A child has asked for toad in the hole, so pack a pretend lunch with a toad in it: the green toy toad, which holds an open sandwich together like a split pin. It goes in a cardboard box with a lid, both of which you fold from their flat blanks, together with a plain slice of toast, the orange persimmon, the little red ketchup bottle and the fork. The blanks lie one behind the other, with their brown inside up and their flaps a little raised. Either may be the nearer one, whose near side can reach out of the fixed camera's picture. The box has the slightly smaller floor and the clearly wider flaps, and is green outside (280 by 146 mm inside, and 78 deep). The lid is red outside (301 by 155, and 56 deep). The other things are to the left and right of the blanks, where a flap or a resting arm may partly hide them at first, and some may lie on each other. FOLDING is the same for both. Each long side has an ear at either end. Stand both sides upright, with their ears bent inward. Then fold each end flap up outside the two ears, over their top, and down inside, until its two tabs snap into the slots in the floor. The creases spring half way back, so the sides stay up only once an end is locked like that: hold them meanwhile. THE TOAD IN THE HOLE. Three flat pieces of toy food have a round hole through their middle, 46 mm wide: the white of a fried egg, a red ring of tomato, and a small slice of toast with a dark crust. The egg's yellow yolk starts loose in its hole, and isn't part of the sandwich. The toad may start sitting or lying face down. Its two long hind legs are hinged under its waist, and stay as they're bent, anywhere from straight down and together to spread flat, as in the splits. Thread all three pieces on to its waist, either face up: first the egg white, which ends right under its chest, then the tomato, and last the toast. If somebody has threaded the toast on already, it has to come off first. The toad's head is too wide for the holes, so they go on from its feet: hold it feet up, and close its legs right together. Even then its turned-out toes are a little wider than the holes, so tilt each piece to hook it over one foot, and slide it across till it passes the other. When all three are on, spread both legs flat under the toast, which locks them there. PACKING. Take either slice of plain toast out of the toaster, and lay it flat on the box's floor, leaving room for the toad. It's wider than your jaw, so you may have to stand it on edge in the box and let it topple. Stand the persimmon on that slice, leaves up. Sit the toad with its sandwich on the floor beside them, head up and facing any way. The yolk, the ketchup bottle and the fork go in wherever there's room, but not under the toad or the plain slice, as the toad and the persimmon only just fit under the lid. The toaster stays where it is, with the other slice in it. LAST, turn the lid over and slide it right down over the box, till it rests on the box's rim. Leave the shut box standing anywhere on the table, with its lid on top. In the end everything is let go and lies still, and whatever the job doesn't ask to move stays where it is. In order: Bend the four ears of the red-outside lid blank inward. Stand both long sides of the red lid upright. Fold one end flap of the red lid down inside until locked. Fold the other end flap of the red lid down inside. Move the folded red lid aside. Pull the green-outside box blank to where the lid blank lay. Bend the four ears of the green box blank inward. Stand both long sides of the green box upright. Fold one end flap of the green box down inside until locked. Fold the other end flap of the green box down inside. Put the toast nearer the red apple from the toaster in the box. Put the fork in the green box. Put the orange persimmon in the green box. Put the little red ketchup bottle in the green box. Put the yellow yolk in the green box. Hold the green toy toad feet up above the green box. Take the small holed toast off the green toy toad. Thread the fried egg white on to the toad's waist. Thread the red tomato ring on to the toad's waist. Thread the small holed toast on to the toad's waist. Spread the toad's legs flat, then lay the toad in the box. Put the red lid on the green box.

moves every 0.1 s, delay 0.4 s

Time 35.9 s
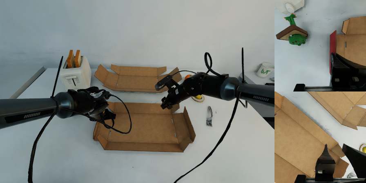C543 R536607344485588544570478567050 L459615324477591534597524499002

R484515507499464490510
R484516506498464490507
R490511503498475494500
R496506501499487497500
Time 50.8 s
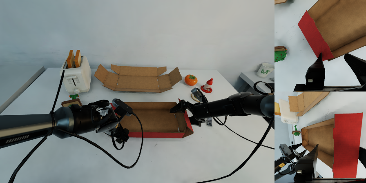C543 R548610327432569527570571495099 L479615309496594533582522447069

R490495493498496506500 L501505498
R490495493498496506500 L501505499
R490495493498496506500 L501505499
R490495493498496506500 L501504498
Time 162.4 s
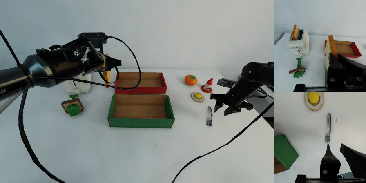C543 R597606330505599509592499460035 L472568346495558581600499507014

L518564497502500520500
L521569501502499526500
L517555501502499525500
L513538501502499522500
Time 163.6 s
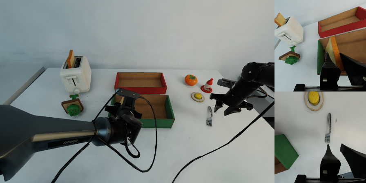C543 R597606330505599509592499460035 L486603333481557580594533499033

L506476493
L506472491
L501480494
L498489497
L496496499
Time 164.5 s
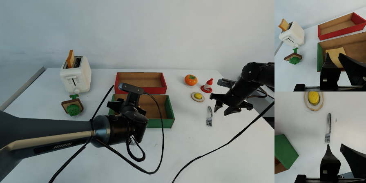C543 R597606330505599509592499460035 L490595331481556581594534499033

L496498500
L496498500
L496497500
L496497500
L496498500
L496498500
L495486499
L494475499
L482476509498506513505
L470483520494513526505
L459492526491518535508
L456496528489520538506
L457499525488522538507
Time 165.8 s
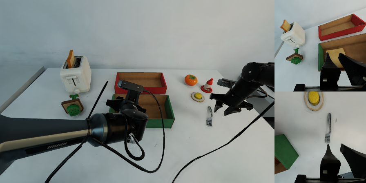C543 R597606330505599509592499460035 L488590332481556581592539494036

L457501522488522539505
L456503519488523539507
L455504517487523538505
L455504516487523538507
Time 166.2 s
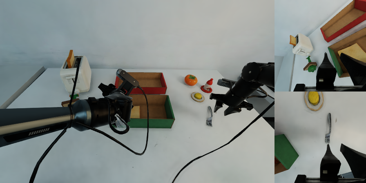C543 R597606330505599509592499460035 L474588341476556579565570470046

L455504515487523538505
L455506512486523538507
L455507510485524538505
L455508507485524538507
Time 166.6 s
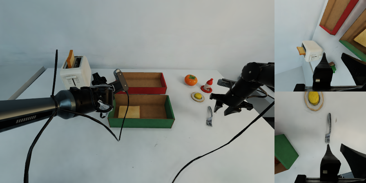C543 R597606330505599509592499460035 L459589346473558577523582447054

L455509506484524537505
L455512503484524536507
L455512501483525536505
L455514499482525535506
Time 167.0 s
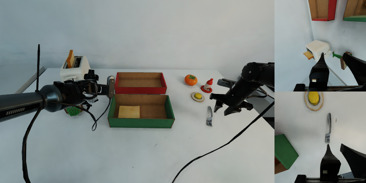C543 R597606330505599509592499460035 L446590349469558575481573435062

L455515497481525535500
L456517495481526534507
L456520492480526534505
L471515494486518523500
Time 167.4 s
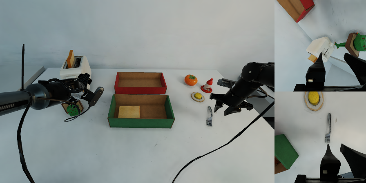C543 R597606330505599509592499460035 L431593350466560572440546434070

L485510496492510513500
L495507498496504505500
L499507498497502502500
L498507497497501502500
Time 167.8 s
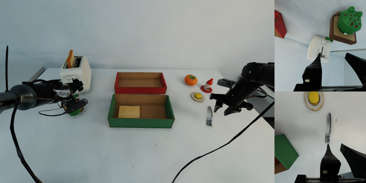C543 R597606330505599509592499460035 L416597349464562570415509448077

L498507497
L498507497
L498507498
L498507498
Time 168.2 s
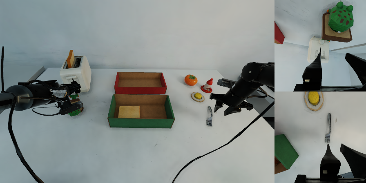C543 R597606330505599509592499460035 L416597349464562570413505451077

L498507498
L498507498
L498507498
L498507498
R505510511 L498507498
R509520521 L498506498
R509519521 L499505498
R510521525 L499505498
R511523529501501500500 L499505498
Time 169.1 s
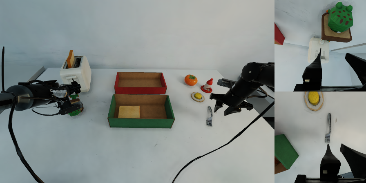C543 R597607331505600508591499459035 L416597349464562570413504451077

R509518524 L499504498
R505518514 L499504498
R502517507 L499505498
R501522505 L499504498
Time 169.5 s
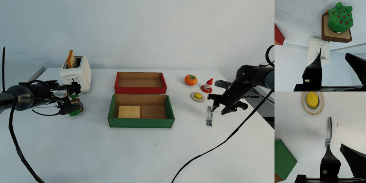C543 R600613337505600508591498459035 L416597349464562570413504451077

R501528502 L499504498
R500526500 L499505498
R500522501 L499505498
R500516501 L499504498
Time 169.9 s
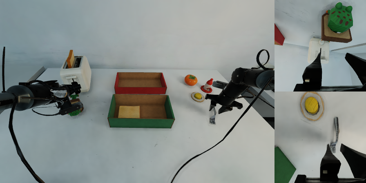C543 R601619341506599509591499459035 L416597349464562570413504451077

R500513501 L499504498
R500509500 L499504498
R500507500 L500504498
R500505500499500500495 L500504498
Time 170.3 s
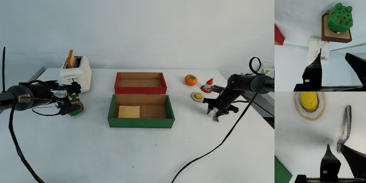C543 R601625341505599509591499459035 L416598349464562570413504451077

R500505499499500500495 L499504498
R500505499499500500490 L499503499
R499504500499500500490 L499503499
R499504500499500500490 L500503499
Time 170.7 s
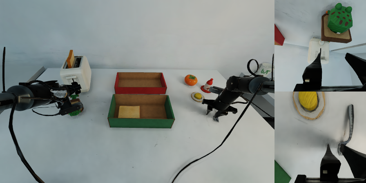C543 R601626341505599509591499459034 L416598349464562569413504451077

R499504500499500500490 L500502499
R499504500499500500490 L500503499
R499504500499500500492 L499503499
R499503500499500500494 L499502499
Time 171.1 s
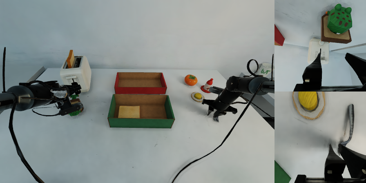C543 R601626341505599509591499459020 L416598349464562569413504451077

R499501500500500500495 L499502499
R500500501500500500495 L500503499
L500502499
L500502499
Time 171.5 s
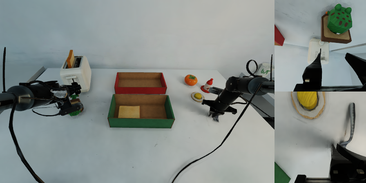C543 R601628341505600508591499459003 L416598349464562569413504451077

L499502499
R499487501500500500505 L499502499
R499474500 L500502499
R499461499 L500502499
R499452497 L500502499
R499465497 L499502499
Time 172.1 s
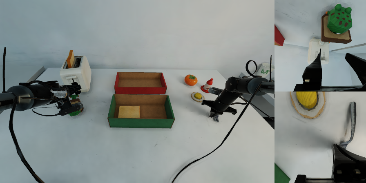C543 R601627341505599509591499459000 L416598349464562569413504451077

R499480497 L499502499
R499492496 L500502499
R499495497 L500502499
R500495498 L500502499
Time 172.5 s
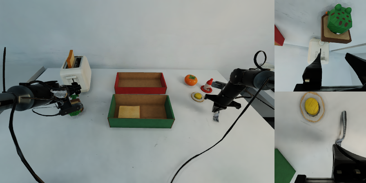C543 R601616342506599509591499459000 L416598349464562569413504451077

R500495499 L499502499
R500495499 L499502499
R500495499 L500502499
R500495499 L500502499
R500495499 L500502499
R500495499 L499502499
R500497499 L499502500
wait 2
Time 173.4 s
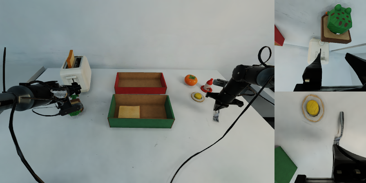C543 R601615342505599508591499459000 L416598348464562569413504451077

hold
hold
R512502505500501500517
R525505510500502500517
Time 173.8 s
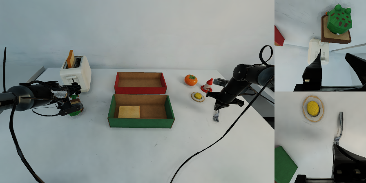C543 R601614342505599509591499459000 L416599348464563569413503451077

R534508515500503500529
R537511515499502500519
R524517509499501500510
R512521504
R503526501
R501531501
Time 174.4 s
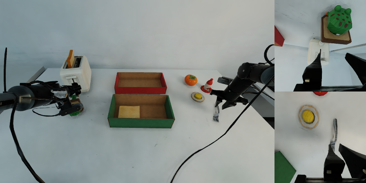C543 R611614346507599510589499455034 L416599348464563569413503451077

R501529501
R501525501
R501519502
R500515501
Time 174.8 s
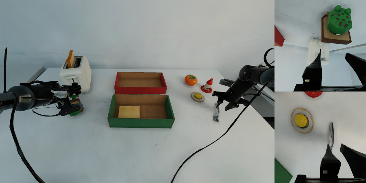C543 R613621346506599508589498455035 L416599348464563569413503451077

R500512501
R500510500
R500508500499499501495
R500507500499499501495
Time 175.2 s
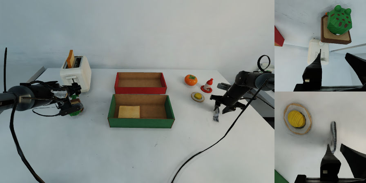C543 R613625347506599509589498455035 L416599348464563569413503451077

R500507500499499501490
R501506500500500500490
R501505500500500500490
R501505500500500500490
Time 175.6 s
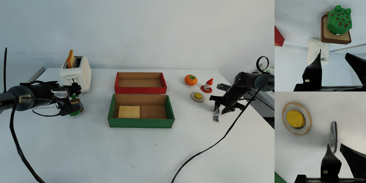C543 R613626347506599508589499455029 L416599348464563569413503451077

R501505500500500500490
R501505500500500500492
R501505500500500500494
R501505500500500500495
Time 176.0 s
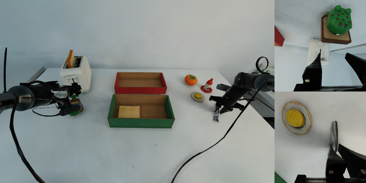C543 R613626347506599508589499455014 L416599348464563569413503451077

R501505500499500500495
R501505500499500500495
R501504500499500500495
R500504500499500500505
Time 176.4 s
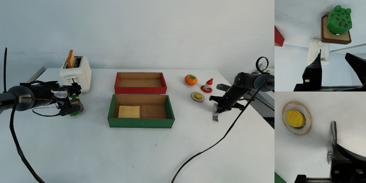C543 R613626347506599509589499455006 L416599348464563569413503451077

R500492499
R500479499
R500465499
R500453498
R500462498
R499476498
R499489498
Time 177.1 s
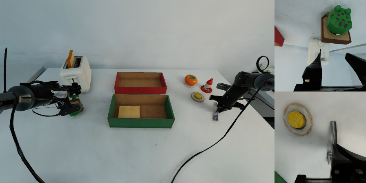C543 R613623347506599508589499455006 L416599348464563569413503451077

R500493499
R500493499
R500493500
R500493500
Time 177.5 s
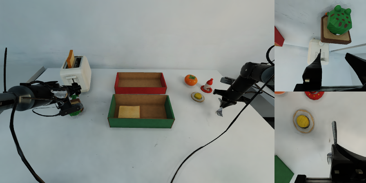C543 R613615347506600508589499455006 L416599348464563569413503451077

R500493500
R500493500
R500493500
R500494499
R500495499
R500497500
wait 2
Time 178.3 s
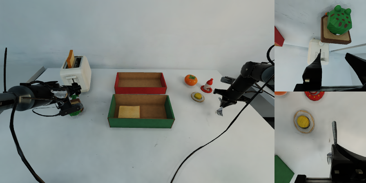C543 R613614347506599508589499455006 L416599348464563569413503451077

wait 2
R479488517505486497500
R458476534509473493500
R436472544511461491500
R425473546511457490500
R421479540510457490500
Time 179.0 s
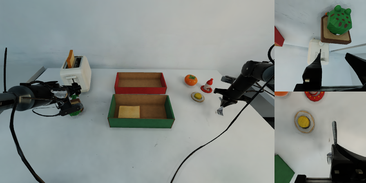C543 R611612349506599510592498460006 L416599348464563569413503451077

R420484536509458489500
R417490529508458489500
R415494524508459489500
R413494518509460490500
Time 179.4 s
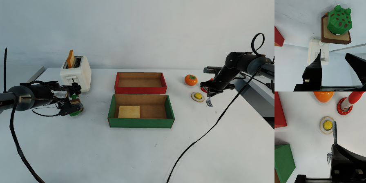C543 R587603362507597525600492505006 L416599348464563569413503451077

R412493514509460490500
R411492507510461491500
R410492502510462491500
R410494495510463491500
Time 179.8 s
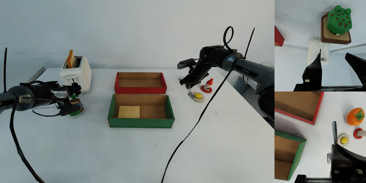C543 R559599368503594535586480547006 L416599348464563569413503451077

R410495491510463491500
R411500485510464491500
R411503480509464492500
R414511474508465491500
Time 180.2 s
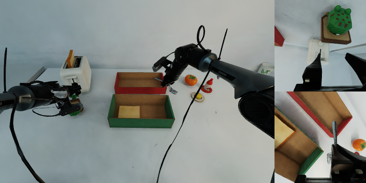C543 R533596367496590542561469573006 L416599348464563569413503451077

R416517469507466491500
R443528479501477490500
R470537490494487489500
R491548498491496490500
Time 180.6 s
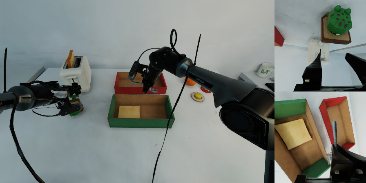C543 R502597358485588546520457588006 L416599348464563569413503451077

R501556500491499491500
R500553500494500495500
R499546500497500498500
R498531501
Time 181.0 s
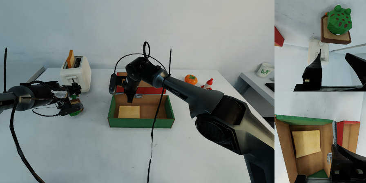C543 R491606354486590541502459591006 L416599348464563569413503451077

R497520502
R498512503501500501514
R498509502501501501511
R499508501500501500506
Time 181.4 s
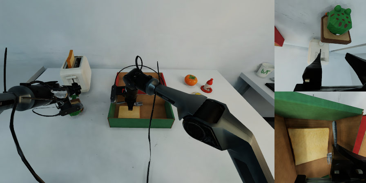C543 R491621353491593535499465594006 L416599348464563569413503451077

R499507501
R499507501
R499506501
R499505501
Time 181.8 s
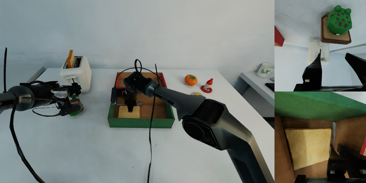C543 R491622353490593535499464593017 L416599348464563569413503451077

R499504501
R499504501
R499504501
R499503501
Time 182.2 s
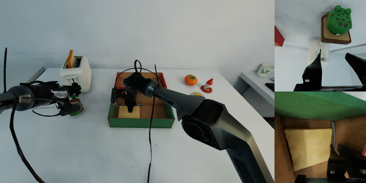C543 R491623353490593535499464593017 L416599348464563569413503451077

R499502501
R499502502
R499502502
R499503501
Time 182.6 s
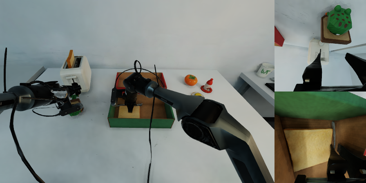C543 R491623353490593535499465594017 L416599348464563569413503451077

R500503501
R500503501
R500503501
R500503501
R500491500
R501478500
R501452500505500504500
R501430499509500508500
R519435519510512513510
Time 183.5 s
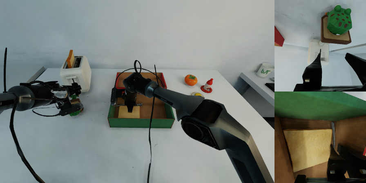C543 R491622353490593536500464593017 L416599348464563569413503451077

R539451539509525515510
R557473554506535517517
R566483558505539517512
R569485554506538518517
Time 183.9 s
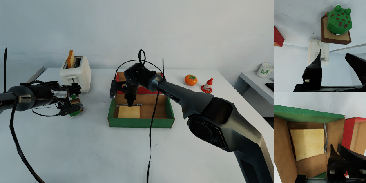C543 R492604354485589542504458591021 L416599348464563569413503451077

R569484550506537518512
R571485546507537518517
R574488543507537518511
R576491540508536518516
